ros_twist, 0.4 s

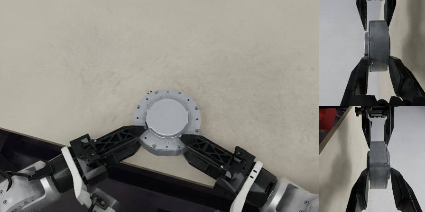R 257 17 88, 45 90 -1, 1 0 100, 33. L 264 84 86, 56 -83 -2, -2 1 -100, 28. Camera 54 32 681, 40 4 -92, 11 -99 0

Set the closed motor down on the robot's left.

right_twist: {linear: {x: 0.000, y: 0.001, z: 0.003}, angular: {x: 0.01, y: -0.01, z: 0.00}}
right_gripper: {position: 0.060}
left_twist: {linear: {x: 0.000, y: 0.002, z: -0.005}, angular: {x: 0.01, y: 0.01, z: 0.00}}
left_gripper: {position: 0.000}
